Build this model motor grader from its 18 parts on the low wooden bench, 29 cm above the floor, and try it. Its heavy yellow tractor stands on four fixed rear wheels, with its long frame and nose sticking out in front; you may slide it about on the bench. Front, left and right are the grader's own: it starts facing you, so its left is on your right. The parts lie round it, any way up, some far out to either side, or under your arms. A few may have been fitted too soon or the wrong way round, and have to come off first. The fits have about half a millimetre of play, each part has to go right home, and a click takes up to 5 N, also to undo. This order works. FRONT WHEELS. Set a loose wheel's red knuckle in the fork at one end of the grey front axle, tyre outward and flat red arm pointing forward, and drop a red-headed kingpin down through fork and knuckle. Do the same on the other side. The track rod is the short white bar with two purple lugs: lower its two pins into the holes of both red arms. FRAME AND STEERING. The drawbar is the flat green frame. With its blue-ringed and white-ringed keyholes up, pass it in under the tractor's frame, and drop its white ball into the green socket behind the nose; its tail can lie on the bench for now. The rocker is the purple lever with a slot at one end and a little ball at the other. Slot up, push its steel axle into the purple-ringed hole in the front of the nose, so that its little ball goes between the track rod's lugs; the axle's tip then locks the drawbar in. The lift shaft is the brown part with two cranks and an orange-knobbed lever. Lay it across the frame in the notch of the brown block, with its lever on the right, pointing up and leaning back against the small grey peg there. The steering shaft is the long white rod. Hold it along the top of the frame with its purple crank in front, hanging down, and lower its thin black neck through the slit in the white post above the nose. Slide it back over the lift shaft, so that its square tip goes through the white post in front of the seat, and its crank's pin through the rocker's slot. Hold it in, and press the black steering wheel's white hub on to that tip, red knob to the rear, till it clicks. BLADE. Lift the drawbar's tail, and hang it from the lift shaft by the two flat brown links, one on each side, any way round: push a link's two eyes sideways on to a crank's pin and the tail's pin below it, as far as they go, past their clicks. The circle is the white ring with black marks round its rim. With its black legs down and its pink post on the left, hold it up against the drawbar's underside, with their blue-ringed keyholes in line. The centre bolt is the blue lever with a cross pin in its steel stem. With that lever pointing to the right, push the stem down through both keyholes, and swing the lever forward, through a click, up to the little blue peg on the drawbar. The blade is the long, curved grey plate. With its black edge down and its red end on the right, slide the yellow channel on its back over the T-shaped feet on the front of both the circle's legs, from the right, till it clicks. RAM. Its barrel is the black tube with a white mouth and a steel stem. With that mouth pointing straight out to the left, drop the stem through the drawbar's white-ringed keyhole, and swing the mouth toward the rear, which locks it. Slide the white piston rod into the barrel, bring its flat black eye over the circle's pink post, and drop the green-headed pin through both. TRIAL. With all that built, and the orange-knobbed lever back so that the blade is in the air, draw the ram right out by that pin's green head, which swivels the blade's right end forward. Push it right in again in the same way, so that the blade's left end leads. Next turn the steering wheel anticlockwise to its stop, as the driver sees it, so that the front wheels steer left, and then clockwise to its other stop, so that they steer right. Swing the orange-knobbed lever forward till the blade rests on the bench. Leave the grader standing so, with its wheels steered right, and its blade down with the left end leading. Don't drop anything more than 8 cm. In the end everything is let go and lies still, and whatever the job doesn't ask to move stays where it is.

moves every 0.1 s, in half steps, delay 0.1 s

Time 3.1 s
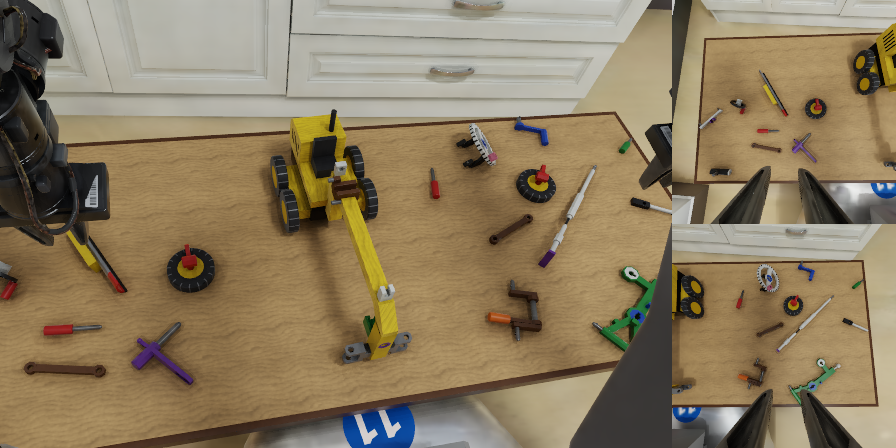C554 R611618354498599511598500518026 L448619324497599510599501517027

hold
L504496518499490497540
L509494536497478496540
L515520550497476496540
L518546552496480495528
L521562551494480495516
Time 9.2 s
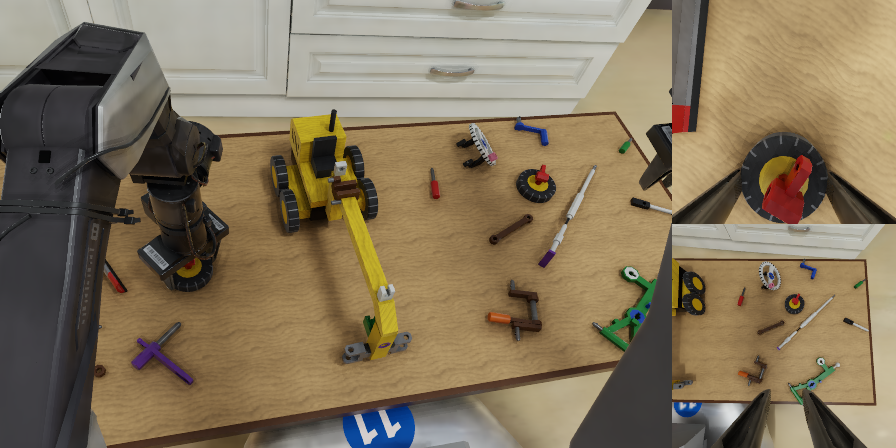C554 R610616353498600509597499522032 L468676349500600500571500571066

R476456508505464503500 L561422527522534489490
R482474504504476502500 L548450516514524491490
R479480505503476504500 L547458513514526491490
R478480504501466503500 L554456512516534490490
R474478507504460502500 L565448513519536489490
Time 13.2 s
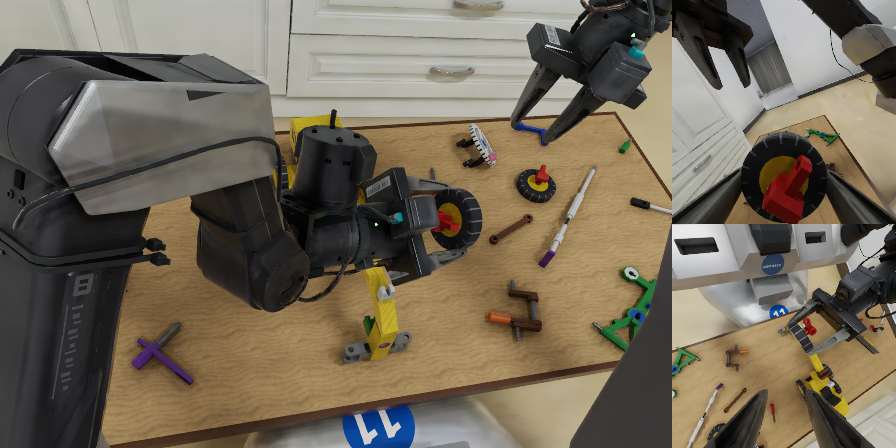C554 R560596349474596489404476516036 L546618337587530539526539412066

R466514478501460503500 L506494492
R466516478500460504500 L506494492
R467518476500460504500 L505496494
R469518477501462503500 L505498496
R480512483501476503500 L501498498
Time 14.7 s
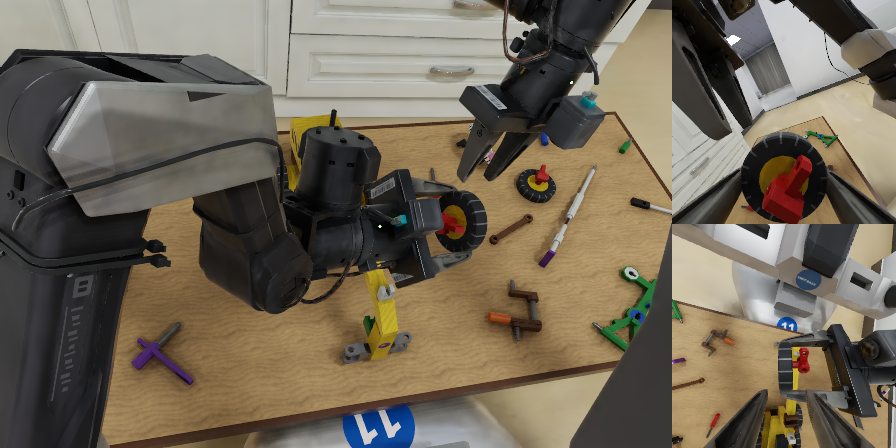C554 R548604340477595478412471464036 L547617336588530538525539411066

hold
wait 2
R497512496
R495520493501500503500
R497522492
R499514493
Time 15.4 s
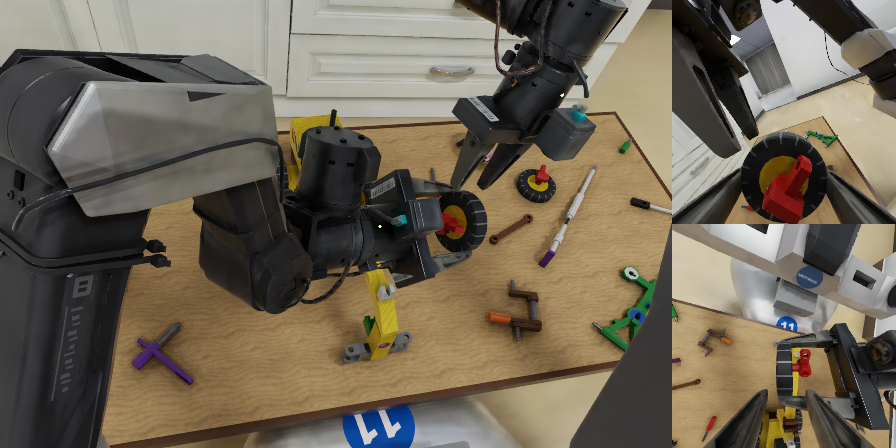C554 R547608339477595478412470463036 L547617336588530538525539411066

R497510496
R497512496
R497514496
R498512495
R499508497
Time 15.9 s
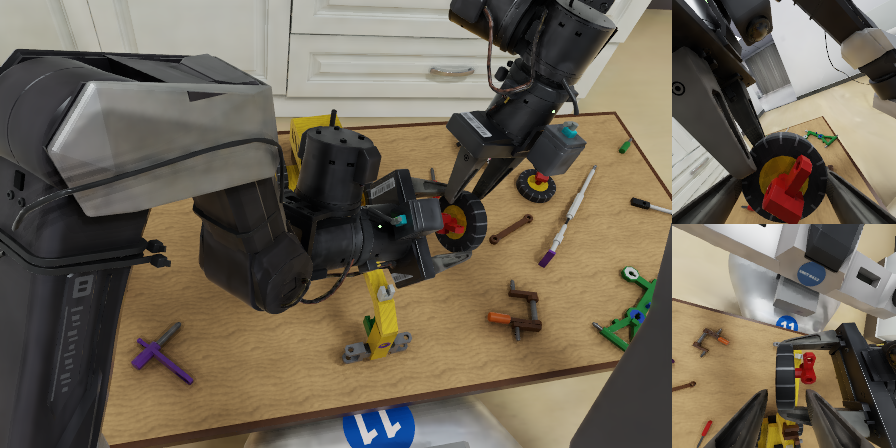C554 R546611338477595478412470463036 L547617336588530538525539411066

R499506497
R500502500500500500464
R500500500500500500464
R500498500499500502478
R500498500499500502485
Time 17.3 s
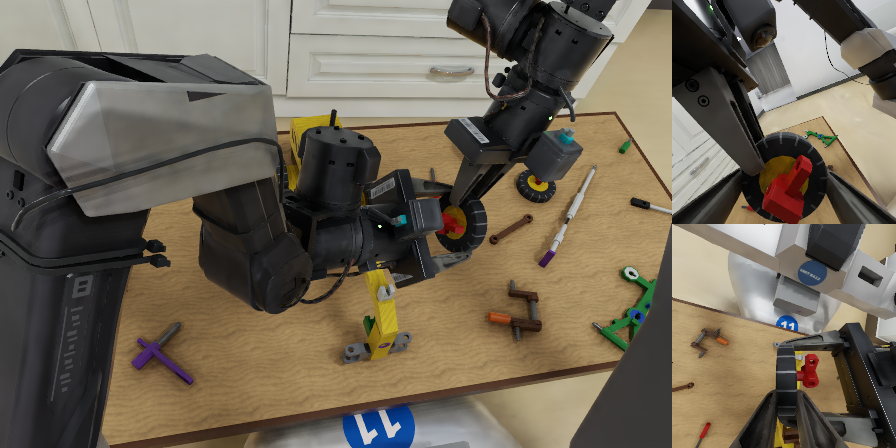C554 R546612338477595478412470463016 L547617336588530538525539411066

L500502500500500500512
L500502500500500500510
hold
L488496496
L478490495
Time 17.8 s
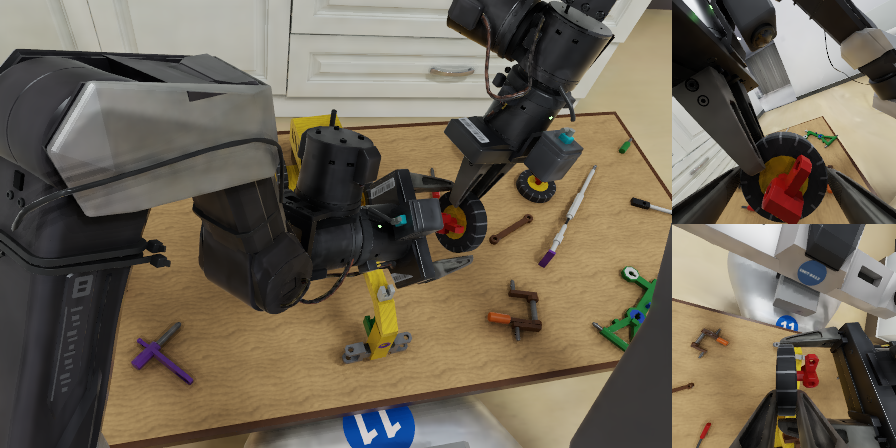C554 R546612338477595478412470463016 L547617336588530538525539411076

L479490498
L478490500
L480494494
L480494494
L482494495
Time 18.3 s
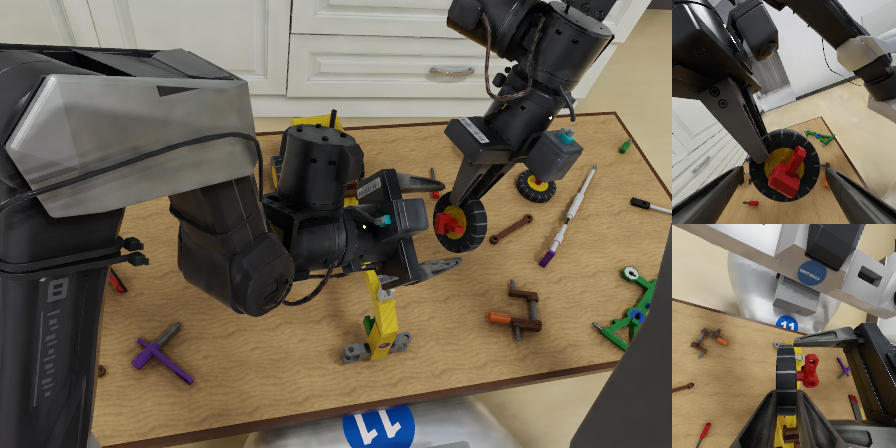C554 R546612338477595478412470463016 L543616334588530537524539411076

L481494497
L482494495
L483494498
L489496499
L495498502
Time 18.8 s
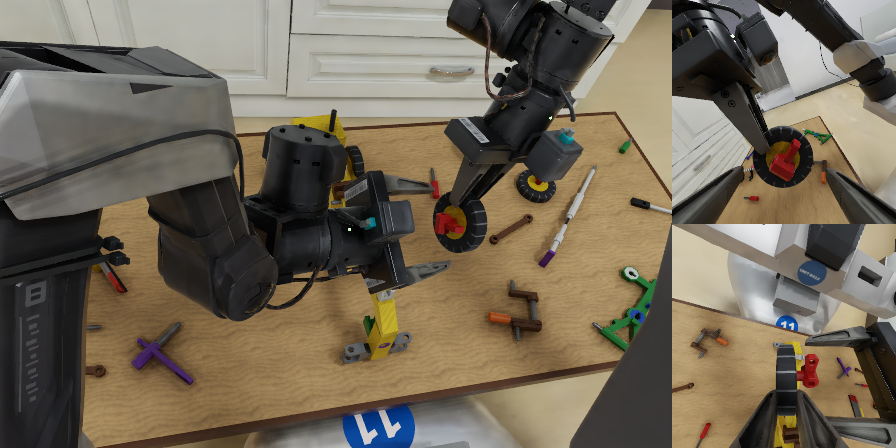C554 R546612338477595478412470463016 L540615333588530537524538411076

hold
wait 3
R501470503501500503490 L472498497500498504500
R502440505504500505490 L446498495500498509500
R501448507504502505490 L452494498499498506500
R506446505508504511490 L459502515500498513500
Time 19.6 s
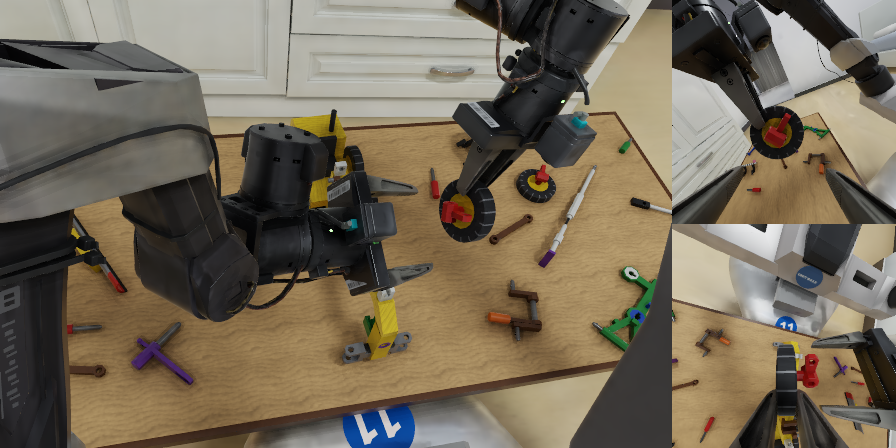C554 R547606339476595479412469463016 L534615332587533537523540411076

R514436507511506514490 L459516526500498522500
R518422509512506515490 L457516536499496524500
R503470508522508509490 L466506532500496518500
R486524506530512502490 L475504523501498512500
R482560486523508494490 L486500513
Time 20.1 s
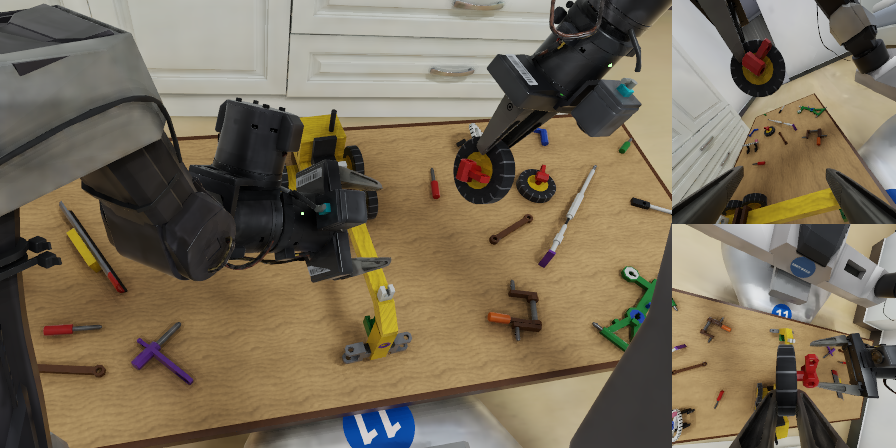C554 R548595341467594491413466464016 L526619335581547536517541410076

R485568477516504490490 L494500508
R485570477514502489490 L498498504
R489548481508500493490
R496550478510502494490
R498562477517506493490
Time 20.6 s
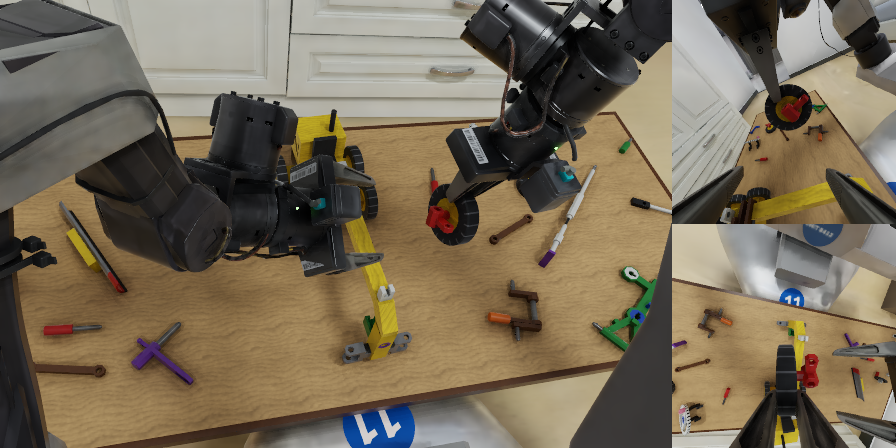C554 R544611339474596509409479465016 L524619337579549537516542411076

R503572468519504489490
R510572463518504491490
R516570461519504494490
R521570459520504492490
R526568462521506495490
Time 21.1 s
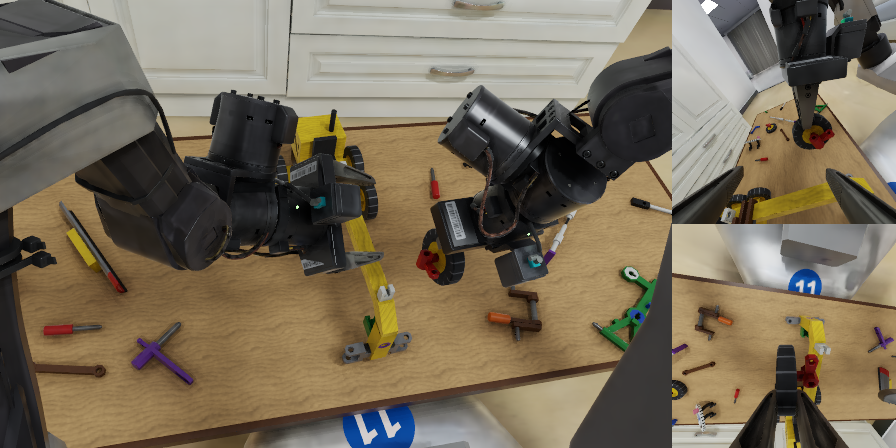C554 R546626334480594526406489468016 L524619337579549537516542411076

R533568463520504497490
R539568464519504494490
R536570474514504494490
R531576480512502495490
R531580489510502494490
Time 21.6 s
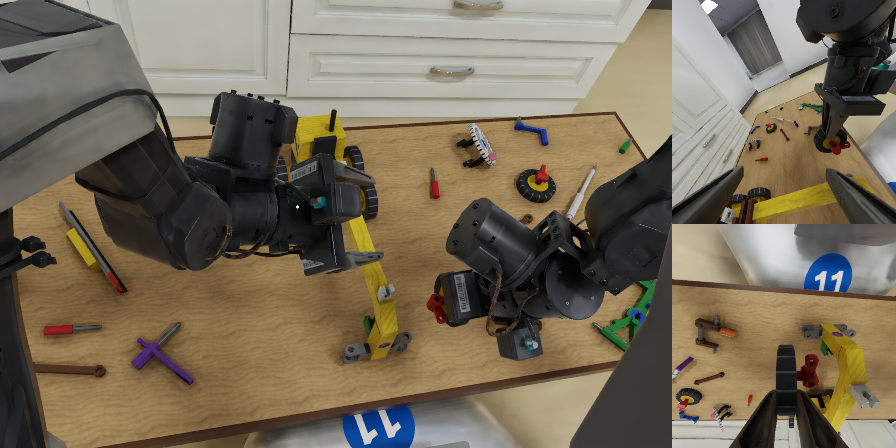C554 R553642327484588545404496474016 L524619337579549537516542411076

R523578494505500494490
R514570498
R510560503
R508550502
R508542502
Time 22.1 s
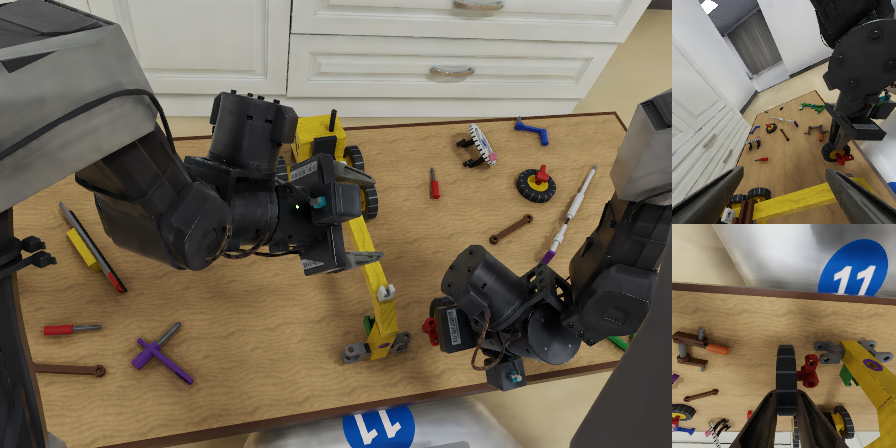C554 R555656326484586549404497474016 L524619337579549537516542411076

R507528499
R503522499
R498518499
R493516501
R491516500
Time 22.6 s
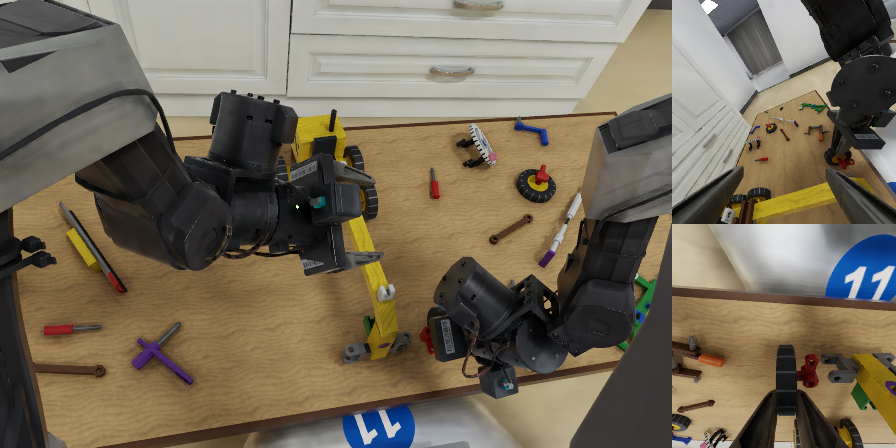C554 R555661326486587548404499474016 L524619337579549537516542411076

R490516502
R493516501
R496512500
R499508502
hold
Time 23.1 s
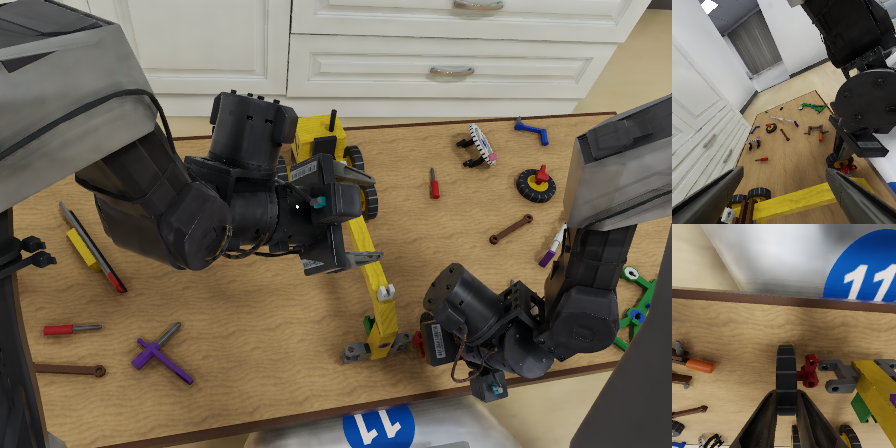C554 R553664326486587548404499473016 L524619337579549537516542411076

hold
hold
R494500499
R488500496
R491500495
R489500495
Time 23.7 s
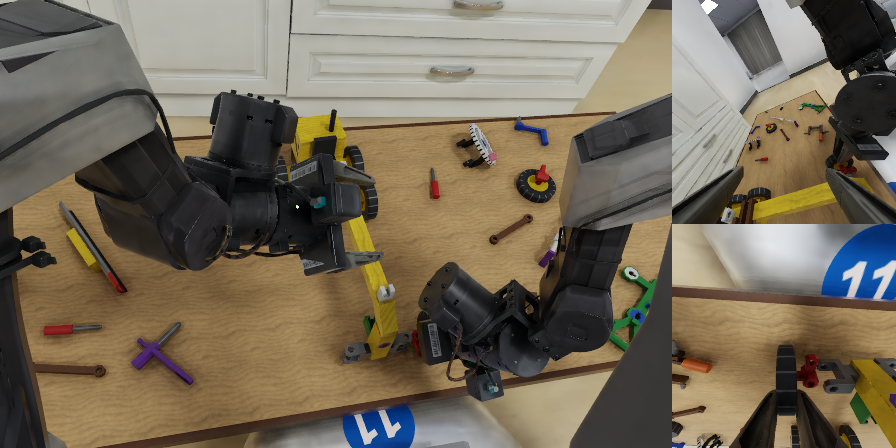C554 R552664326486587548403499474016 L524619337579549537516542411076

R488500494
R488500496
R495500497
hold
hold
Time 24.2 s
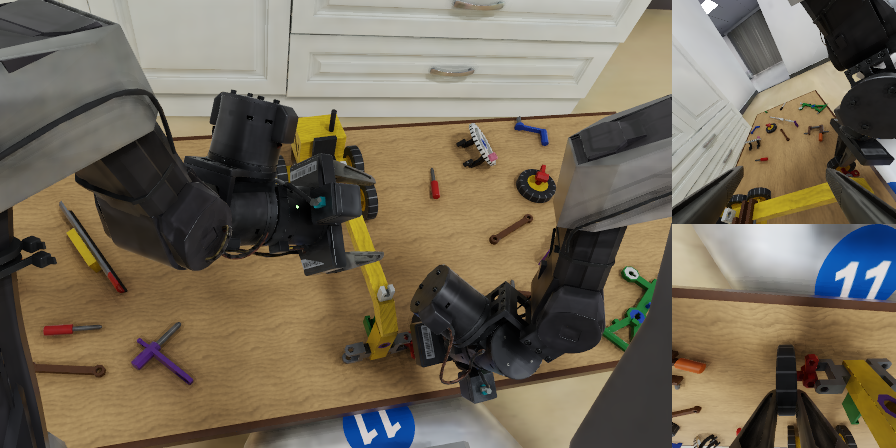C554 R550664326486587548403499474016 L524619337579549537516542411076

R496500495
R491500495
R487500495
R487500495
R491500495
R496500495
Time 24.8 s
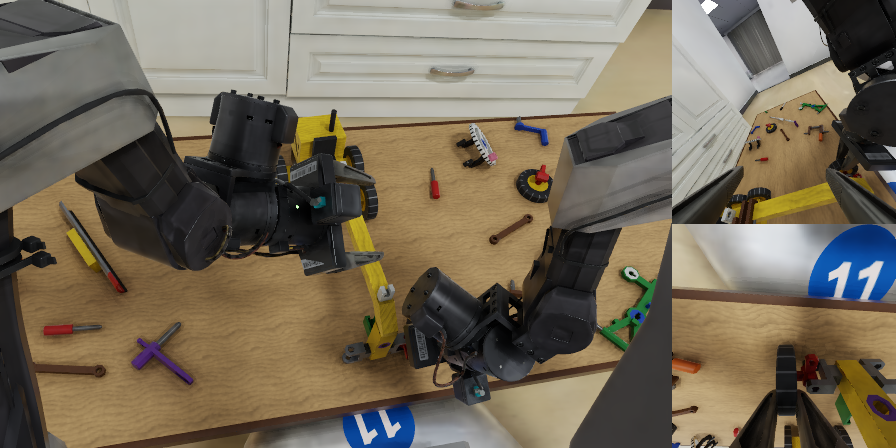C554 R548664325486587548403499474016 L524619337579549537516542411076

hold
hold
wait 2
R500500500500500500514
R500500500500500500514
R501492498500500500512
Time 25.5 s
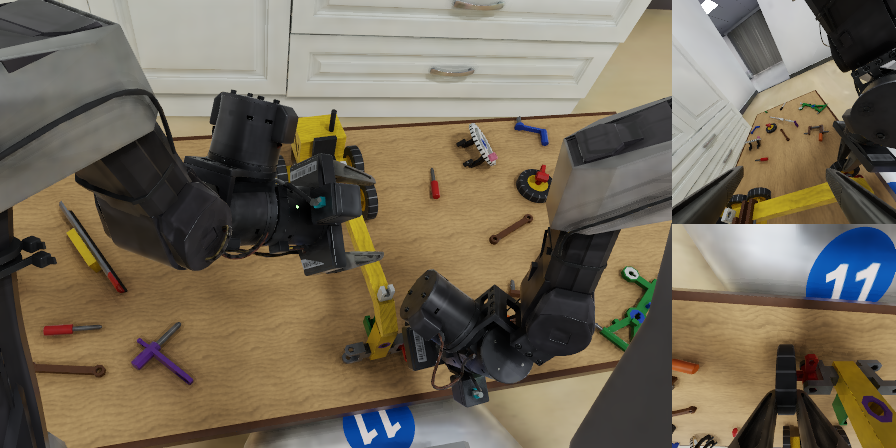C554 R548664325486587548404499474022 L524619337579549537516542411076

R503486495
R501468489501500503500
R500452487502502505500
R488420501503504517500
R478394516506506528500
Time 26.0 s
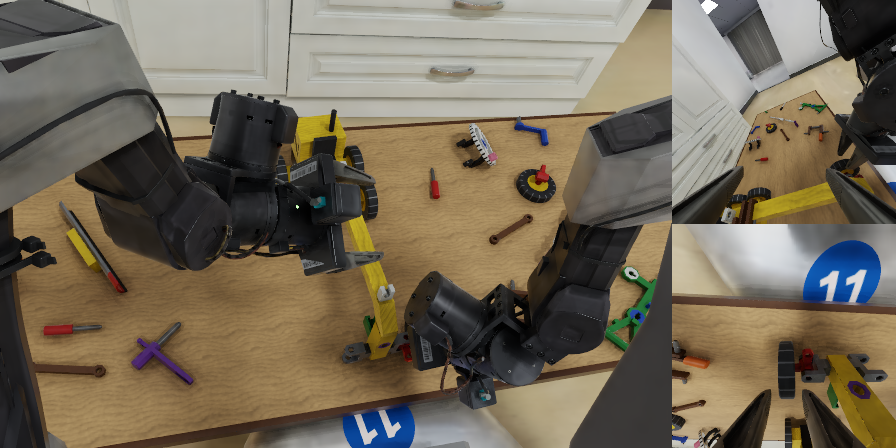C554 R548659323486586549403498475029 L524619337579549537516542411076

R475380536507512535500
R477380549507514535500
R480396573505514525500
R481408594503514517500
R492436599501514507500
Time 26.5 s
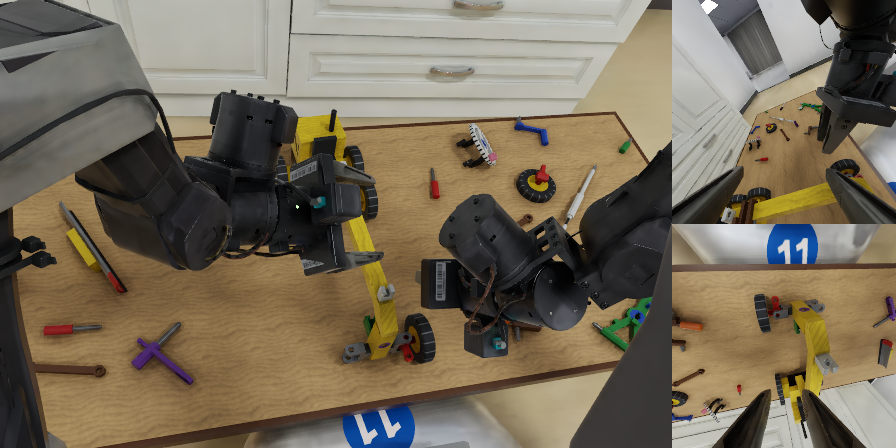C554 R543635332473580553404479482029 L524619337579549537516542411076

R503458594498512499500
R510472586496512494500
R508484558498508495500
R512492556497506492500
R519496564495506488500
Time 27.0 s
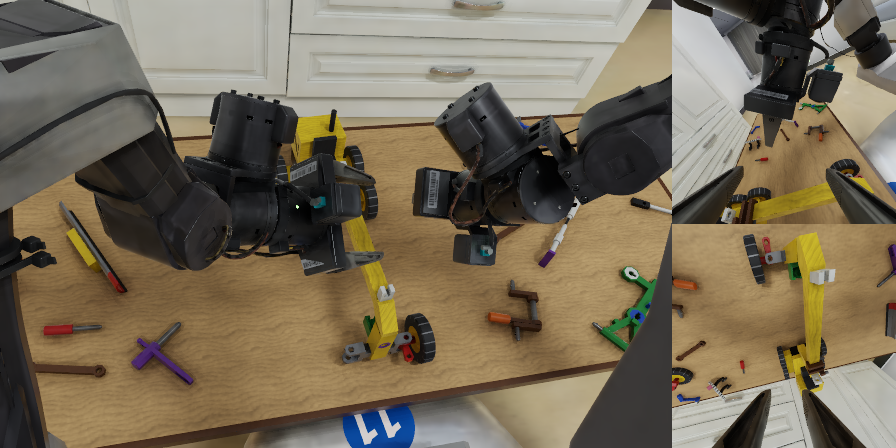C554 R542626350477581554403480489029 L524619337579549537516542411076

R522492581495508488500
R530494583493510487500
R538498580491510486500
R542498580491508486500
R531502554495506493500
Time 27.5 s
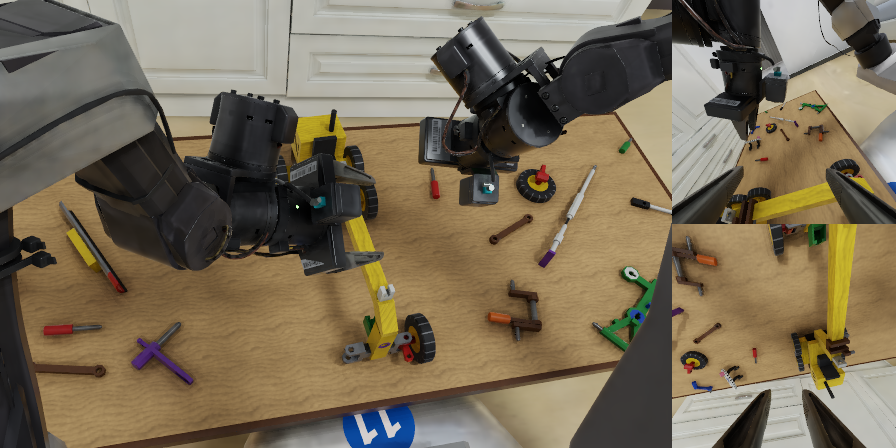C554 R547624366488586549401489494029 L524619337579549537516542411076

R534510551495508493500
R540518554492506489500
R546520568492508489500
R536516548495508493500
R531536541494508495500
